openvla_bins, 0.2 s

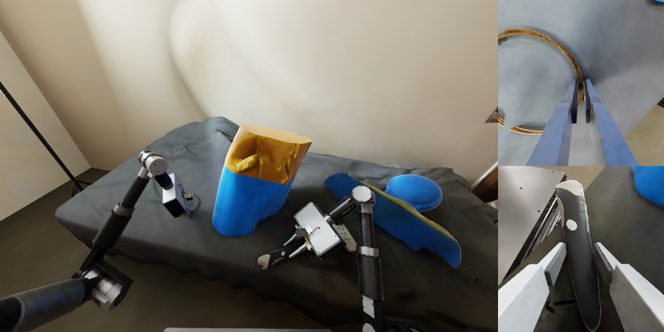R 142 286 583, -66 69 28, -26 -56 78, 31. L -258 193 712, 19 74 64, 37 55 -75, 6. Base. Camera 588, 1 -81 -58

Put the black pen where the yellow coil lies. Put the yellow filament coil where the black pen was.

128 128 128 128 128 128 0 128 128 127 128 128 128 0 128 128 128
